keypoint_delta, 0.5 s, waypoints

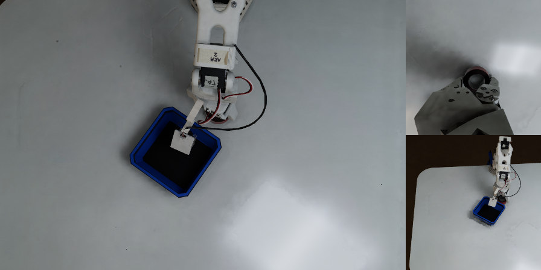R 4 671 167, -2 100 3, 87 3 -49, 43. Camera 688, -3 98 18, 100 3 0

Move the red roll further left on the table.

R501477498538500482463498525
